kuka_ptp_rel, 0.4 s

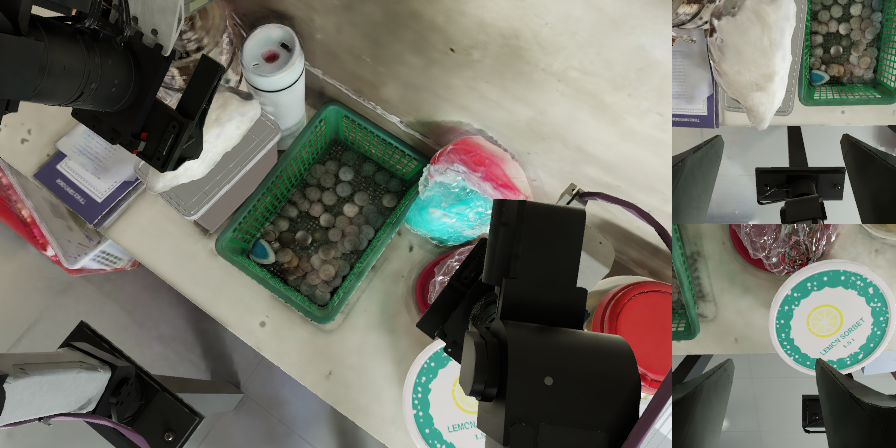R joints 28 94 99 -77 8 29, 292 -86 237, 35 2 -94, -5 -100 -4, 61. L joints 12 85 110 -86 6 10, 276 275 320, 49 -1 -87, 0 -100 1, 87. Camera 169 -12 795, 24 18 -95, 57 -82 -1

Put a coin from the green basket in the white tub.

R: PTP_REL {A1 5.65, A2 6.25, A3 3.04, A4 1.25, A5 1.30, A6 6.87}
R: GRIP(53.2)
